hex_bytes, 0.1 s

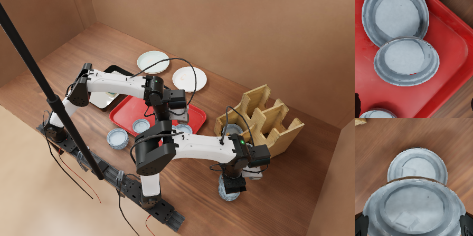R 186 851 327, 9 100 2, 13 1 -99, 79. L -47 854 563, 13 99 3, 3 3 -100, 95. Camera 965, 0 81 58, 100 0 0

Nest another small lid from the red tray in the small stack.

8038038028008008003497FF7F97FE800800800000
